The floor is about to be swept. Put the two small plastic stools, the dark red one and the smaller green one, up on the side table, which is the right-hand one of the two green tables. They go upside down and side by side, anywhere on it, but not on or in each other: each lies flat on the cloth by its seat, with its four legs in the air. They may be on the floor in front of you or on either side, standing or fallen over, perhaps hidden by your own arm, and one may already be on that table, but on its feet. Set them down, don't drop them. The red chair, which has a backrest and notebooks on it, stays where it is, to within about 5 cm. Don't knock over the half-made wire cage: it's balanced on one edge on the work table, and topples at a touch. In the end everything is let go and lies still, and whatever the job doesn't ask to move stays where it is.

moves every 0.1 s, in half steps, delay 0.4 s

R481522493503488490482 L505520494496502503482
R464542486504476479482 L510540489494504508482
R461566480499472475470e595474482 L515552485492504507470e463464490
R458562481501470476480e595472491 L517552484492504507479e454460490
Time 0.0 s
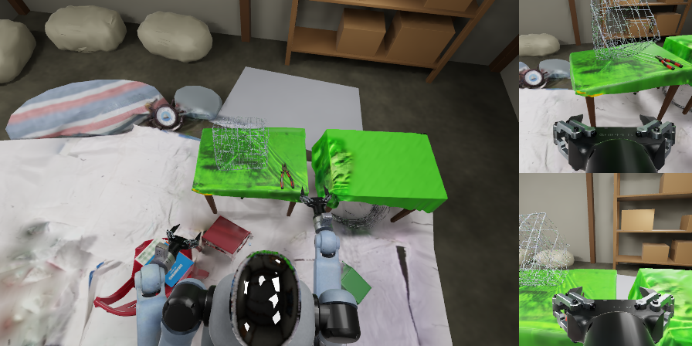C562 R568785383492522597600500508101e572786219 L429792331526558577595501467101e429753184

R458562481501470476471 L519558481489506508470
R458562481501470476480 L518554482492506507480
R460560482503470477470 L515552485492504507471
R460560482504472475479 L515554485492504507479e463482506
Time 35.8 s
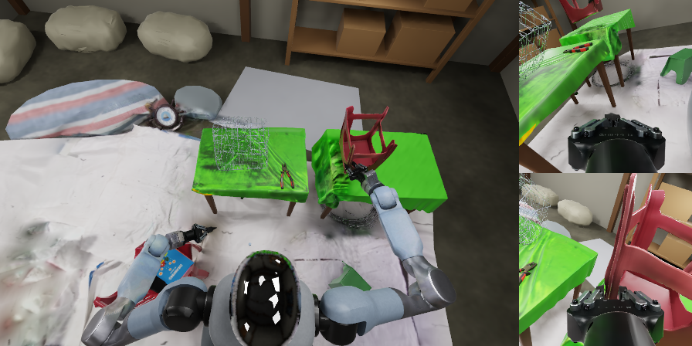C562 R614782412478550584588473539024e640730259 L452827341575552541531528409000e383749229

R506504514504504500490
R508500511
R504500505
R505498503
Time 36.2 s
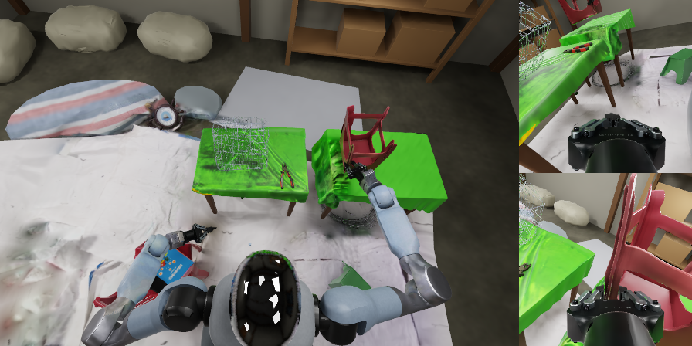C562 R614784415480549585589473537024e639732261 L452827341575552541531528409000e383749229

R504498502
R503498504
R503498504
hold
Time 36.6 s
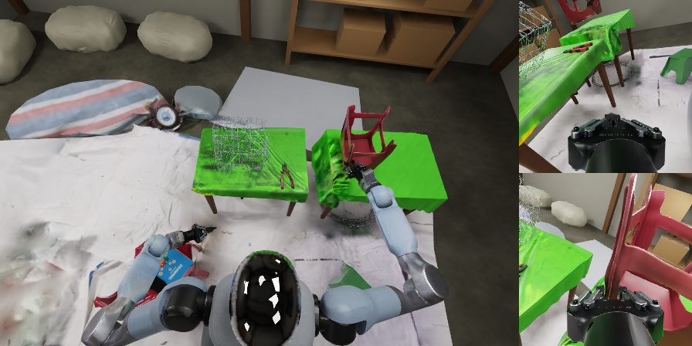C562 R614784416481548585589472536024e639733262 L452827341575552541531528409000e383749229

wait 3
R500504500
R500510500504500500490
R500516500
R501524498503500499490
R501520498504500500490
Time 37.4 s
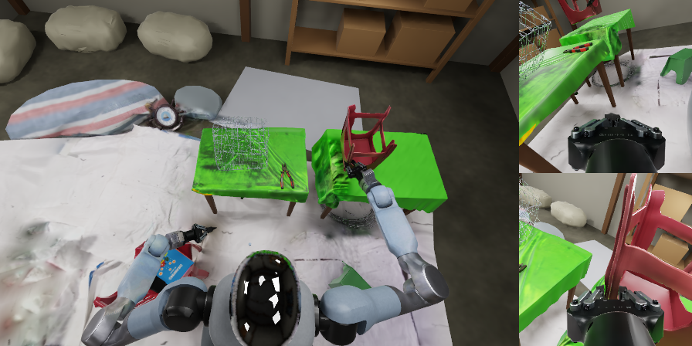C562 R615784417481547586589472535024e638733262 L452827341575552541531528409000e383749229

R499524497504500500490
R499524497
R499524497502500501490
R499520497
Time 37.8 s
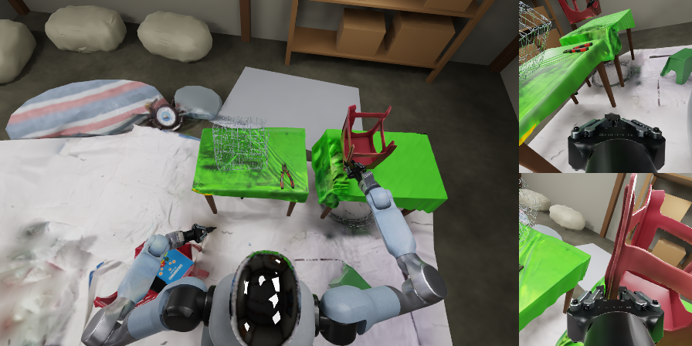C562 R615786417481543588589470534024e638735262 L452827341575552541531528409000e383749229

R500524496501500498490
R499522497
R499522497502498501490
R499522497
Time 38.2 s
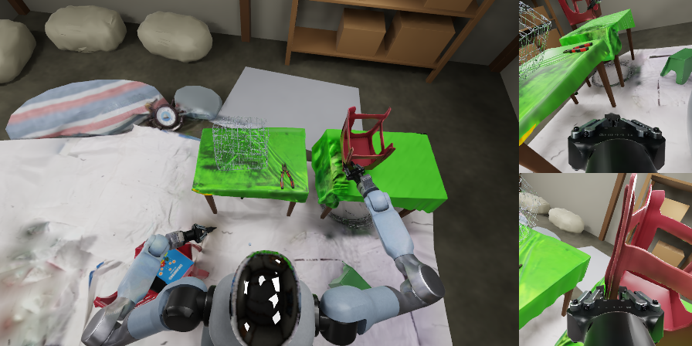C562 R615789417481541589589470533024e637736262 L452827341575552541531528409000e383749229

R502524496501500498490
R500522496
R497522496
R499522497
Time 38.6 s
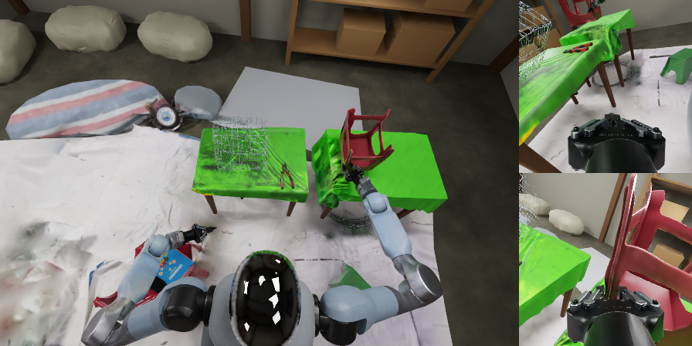C562 R615792417481539590589468533024e636738262 L452827341575552541531528409000e383749229

R499518497
R499516497
R499518497
R497522496
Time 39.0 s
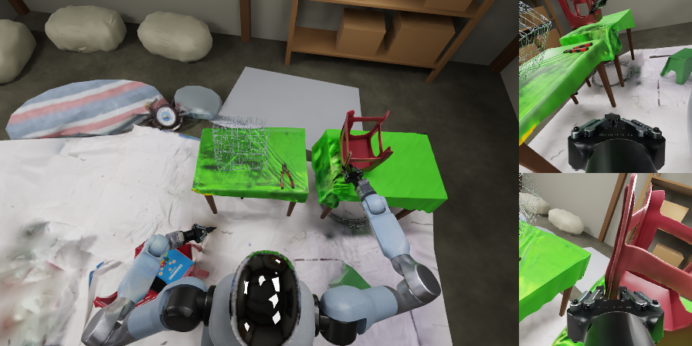C562 R615795417481539590589468533024e636739262 L452827341575552541531528409000e383749229

R500518496
R500518496
R499518497
R497522496
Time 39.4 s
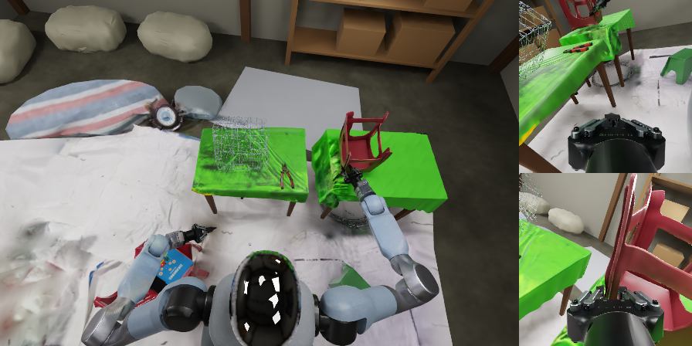C562 R615798417481539590589468533024e635740263 L452827341575552541531528409000e383749229

R499518497
R499518497
R499518497
R497522496
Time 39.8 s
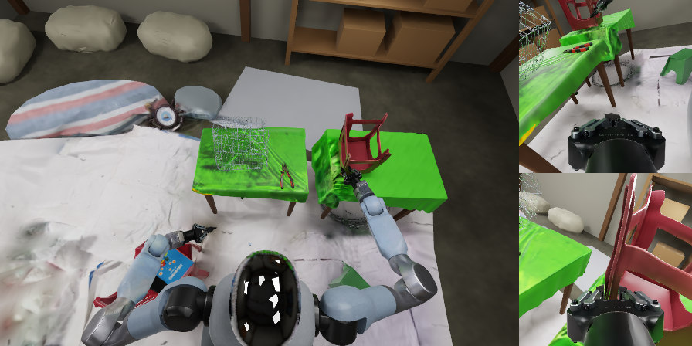C562 R615800417481539590589468533024e635741263 L452827341575552541531528409000e383749229

R500518496
R499522493
R499528493
R499534493
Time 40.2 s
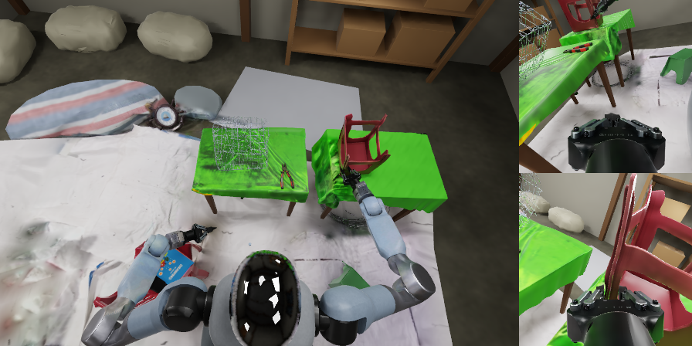C562 R615801418481538590589467533025e634742264 L452827341575552541531528409000e383749229

R500534491
R500500500500500500490
hold
R499506497
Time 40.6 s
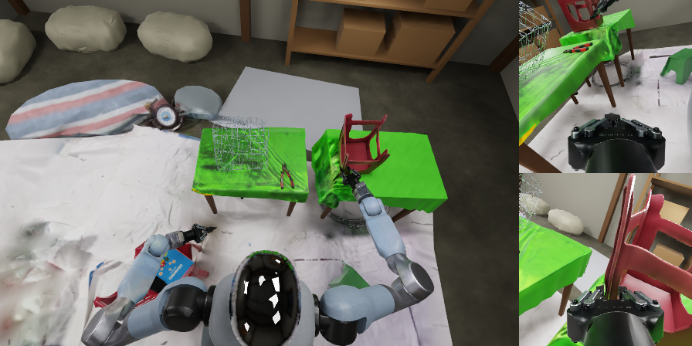C562 R615801419481536591589467532024e634743264 L452827341575552541531528409000e383749229

R499506497
R499506497498500499540
R499506497498500499540
R497508496497500501534
R498510495497500501515
R497508496
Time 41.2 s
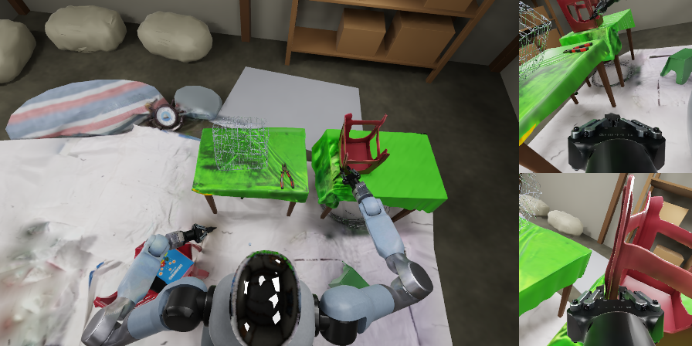C562 R615801419481536591589467532028e633743264 L452827341575552541531528409000e383749229

R499506497
R499506497
R501504498
R506492471
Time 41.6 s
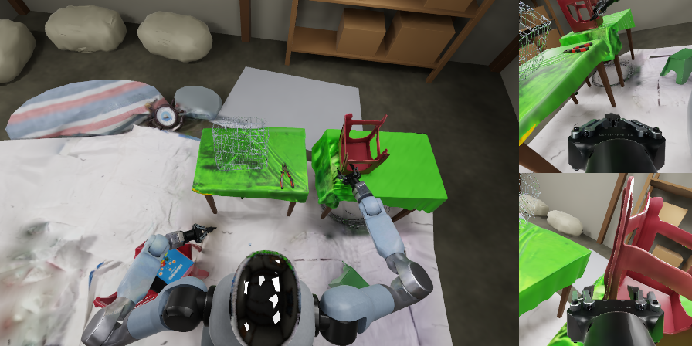C562 R615801419481536591589467532063e633743264 L452827341575552541531528409000e383749229

R512478446
R510480454
R502470454
R504462441
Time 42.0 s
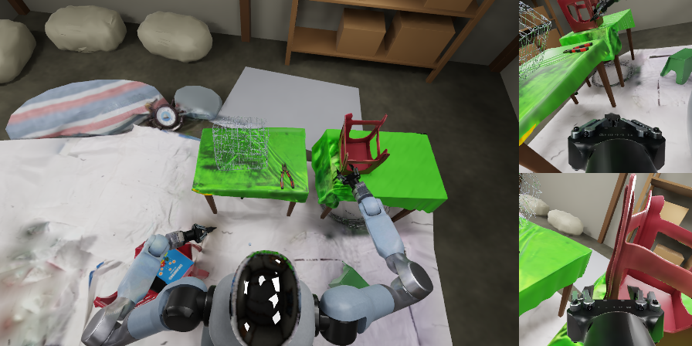C562 R615801417481537591589468532063e634741262 L452827341575552541531528409000e383749229

R513452435
R506450436
R498468461
R492488489
